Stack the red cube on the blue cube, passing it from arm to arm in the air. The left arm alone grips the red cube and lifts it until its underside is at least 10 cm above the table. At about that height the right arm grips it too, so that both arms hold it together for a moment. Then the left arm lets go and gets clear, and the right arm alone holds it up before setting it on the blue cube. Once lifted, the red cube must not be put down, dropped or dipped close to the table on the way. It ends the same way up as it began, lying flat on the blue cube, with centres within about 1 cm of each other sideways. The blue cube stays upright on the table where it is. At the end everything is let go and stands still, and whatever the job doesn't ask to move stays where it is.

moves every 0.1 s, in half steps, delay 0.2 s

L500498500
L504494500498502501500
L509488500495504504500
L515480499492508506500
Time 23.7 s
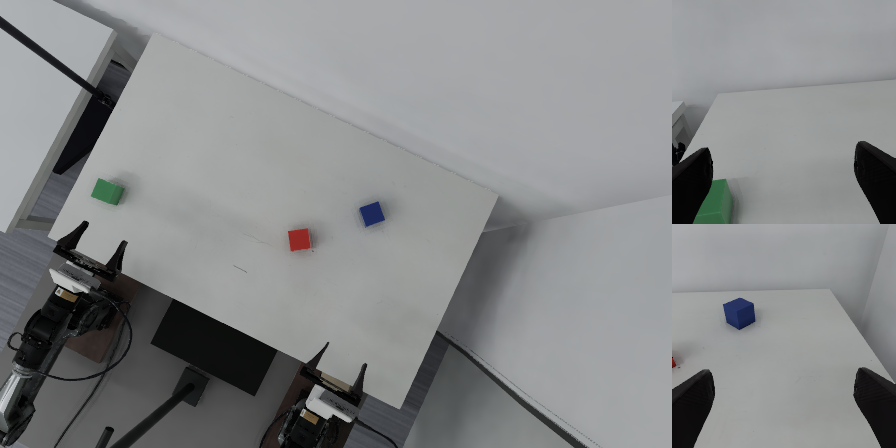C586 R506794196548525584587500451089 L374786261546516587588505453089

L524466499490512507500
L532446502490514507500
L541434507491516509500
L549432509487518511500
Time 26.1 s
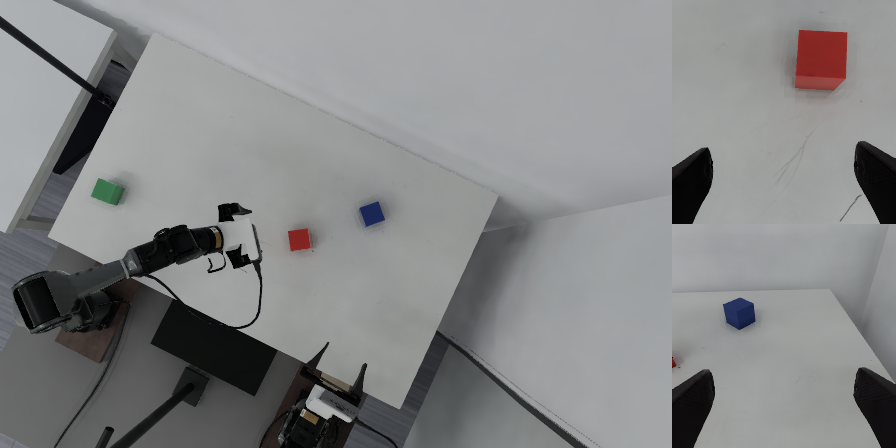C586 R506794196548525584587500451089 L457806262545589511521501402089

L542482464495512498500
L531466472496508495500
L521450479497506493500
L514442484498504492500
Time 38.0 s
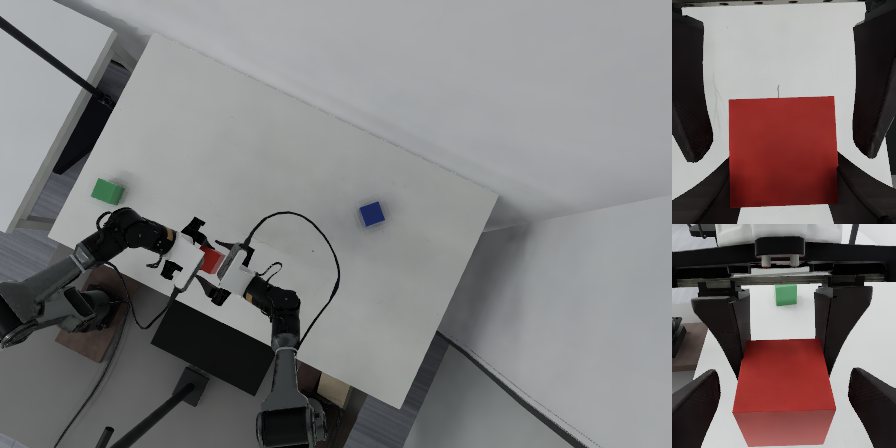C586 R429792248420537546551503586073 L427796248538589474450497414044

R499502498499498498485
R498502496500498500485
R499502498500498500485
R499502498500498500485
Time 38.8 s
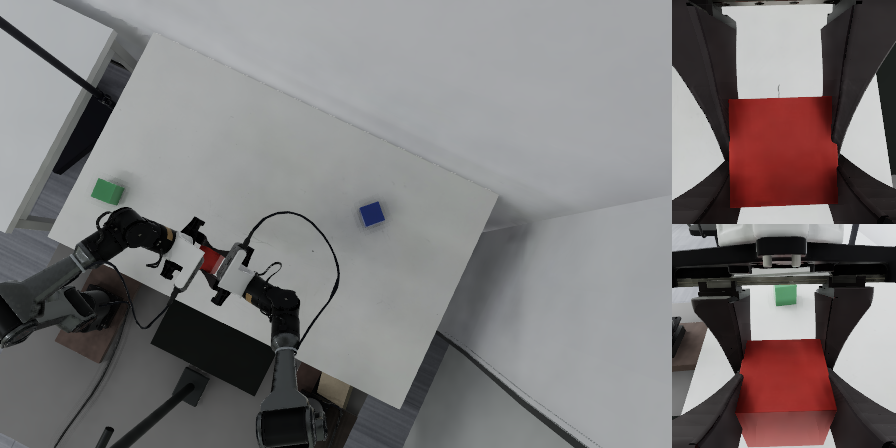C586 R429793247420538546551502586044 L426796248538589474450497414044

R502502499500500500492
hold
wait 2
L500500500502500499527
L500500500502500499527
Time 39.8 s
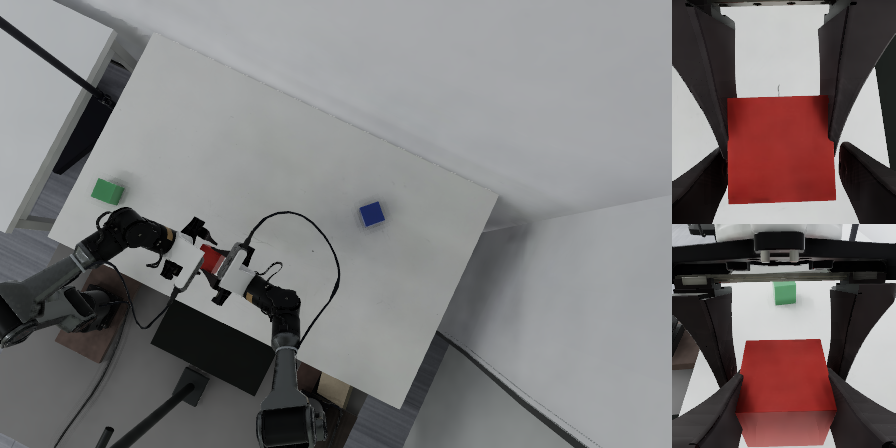C586 R429793248420538546551502586044 L426796248538589474450497414069

hold
L495496504501494497520
L488490508500490496520
L472480516499478489509
L460474522496468487500
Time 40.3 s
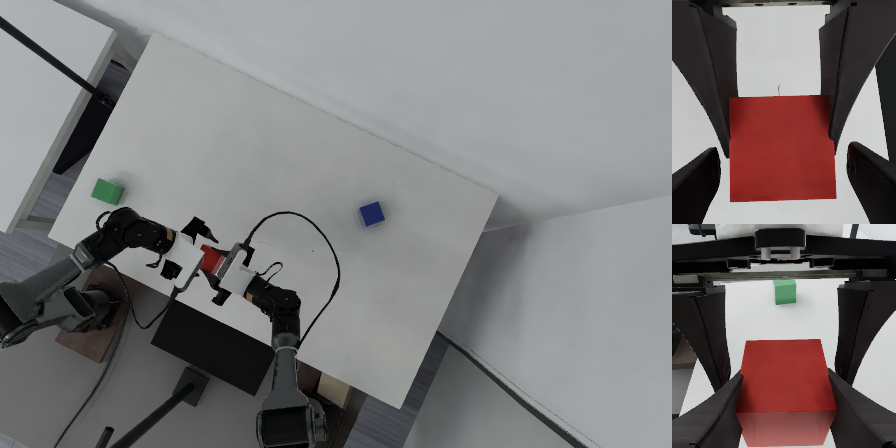C586 R429793247420538546551502586044 L426795248539588475451497413088

L452470525495464485500
L453468527497462484500
L452470525497460484500
L452470525494460483500
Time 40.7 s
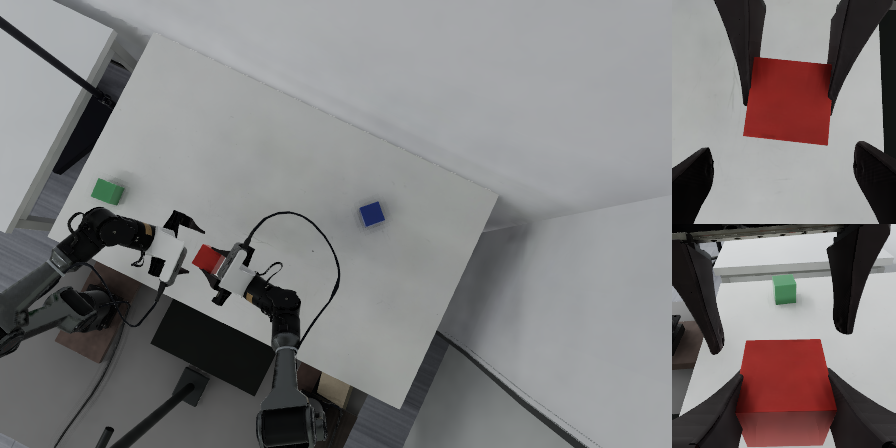C586 R429793247420538546551502586044 L419789253551584482468500405088

L452470525492460484500
L452472525492460484500
L460476519491466486500
L468482516491472486500
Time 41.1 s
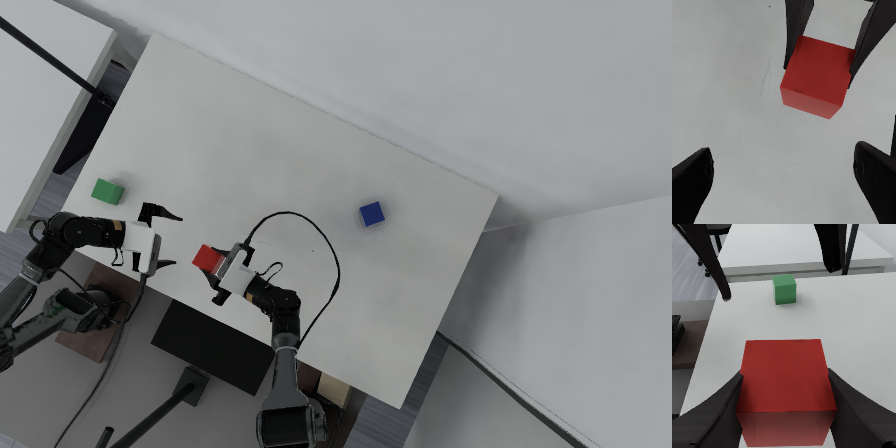C586 R429793247420538546551503586044 L410782259562578497492502400088

L482492509491482491500
L494502501493490495500
L499506498495496498500
L501508497495498498500
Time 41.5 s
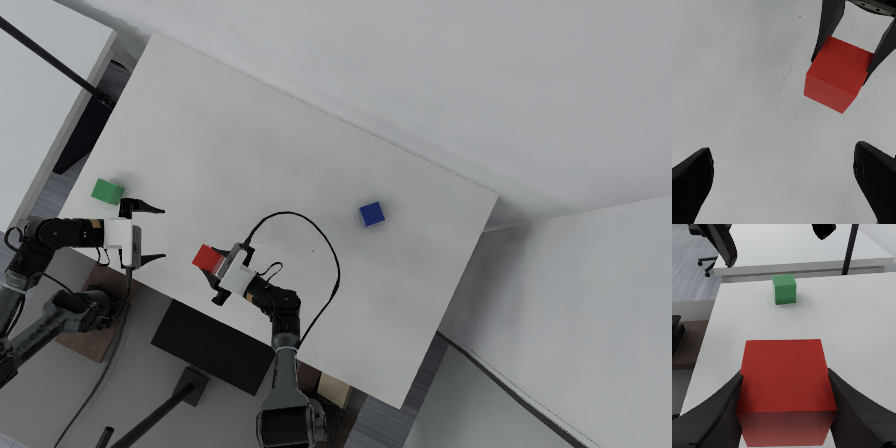C586 R429793247420538546551503586044 L407780261565576502502501400088

L504508498495498498500
L504508498495498498500
L502506499
L502504499
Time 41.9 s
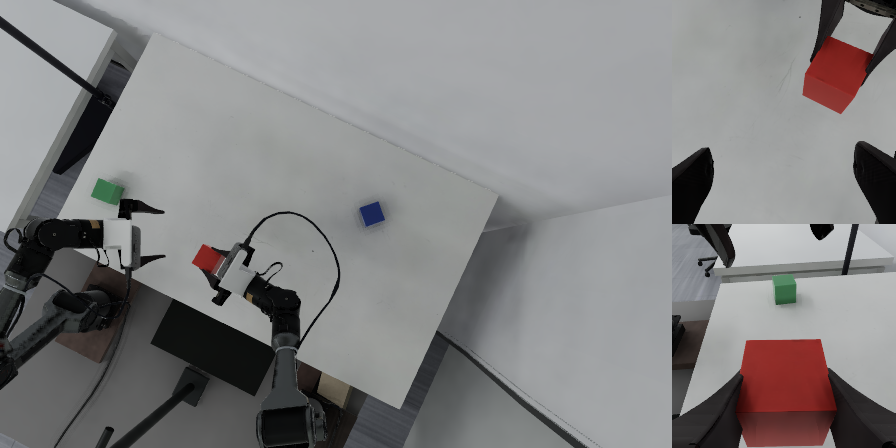C586 R429793247420538546551503586044 L407780260566575501502500400088

hold
hold
hold
hold
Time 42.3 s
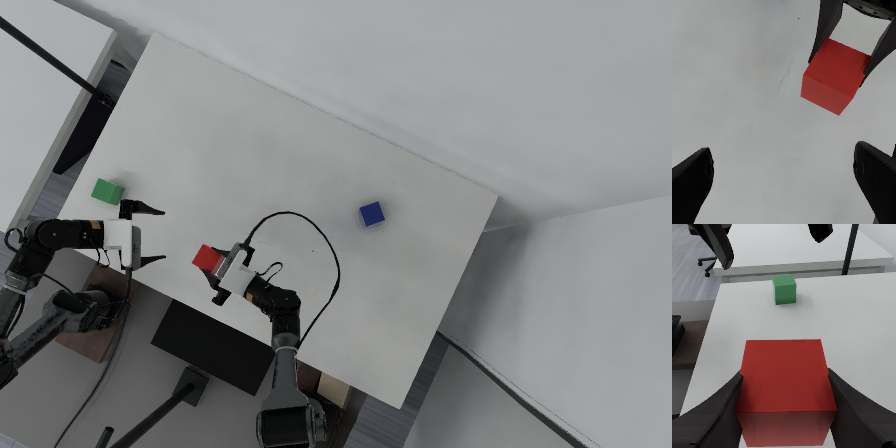C586 R429793247420538546551503586044 L407780260566575501502499400088

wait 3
R510500511500504500490
R543502537500516500490
R592506575500532500490
R652510611501552502490
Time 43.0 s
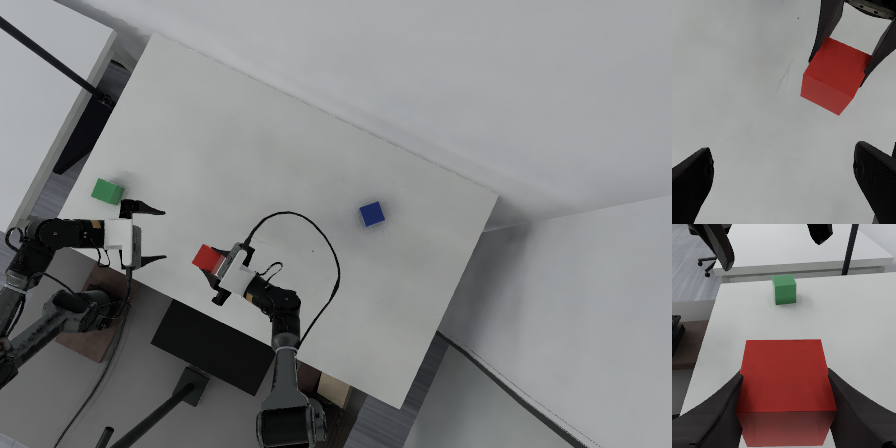C586 R432793249421538549553503584044 L407781260566575500502498400088

R704514632503568501490
R750518630504578498490
R780520613503580496490
R696514569503554496490
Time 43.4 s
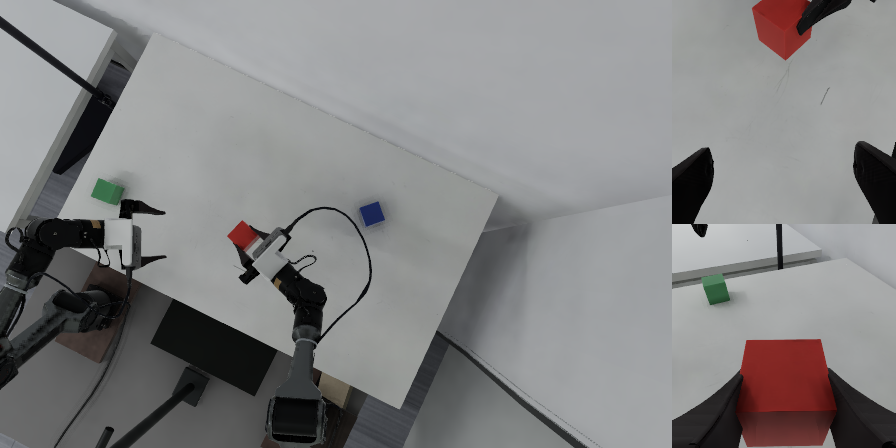C586 R459795266439537570577504564044 L407781260566575500502498400088

R699514548503554496490
R713512530503556496490
R735512517503560496490
R715510502503554496490
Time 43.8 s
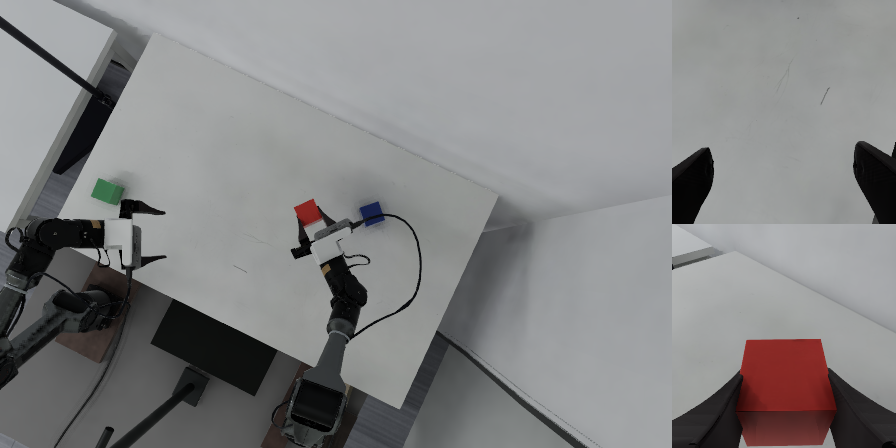C586 R493799276466537587594504535044 L407781260566575500502498400088

R646504498503536496490
R575496499502516495490
R530490503502504495490
R513488505504500494490
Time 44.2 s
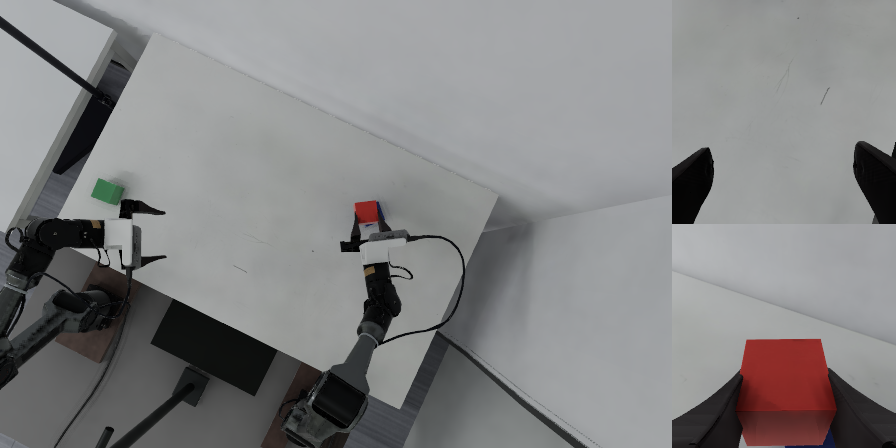C586 R520802275489538592599505510044 L407781260566575500502498400088

R509488505
R509490505
R509488505
R508490503
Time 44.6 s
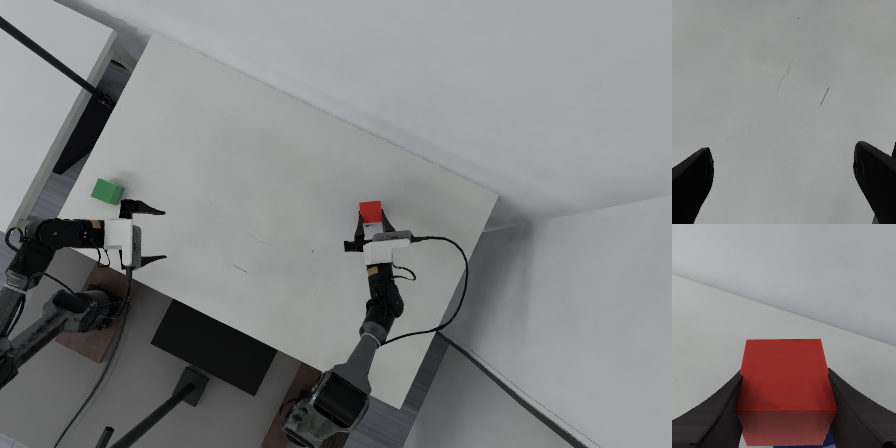C586 R520802276489538592599504510044 L407781260566575500502498400088

R505494502
R503496501
hold
hold
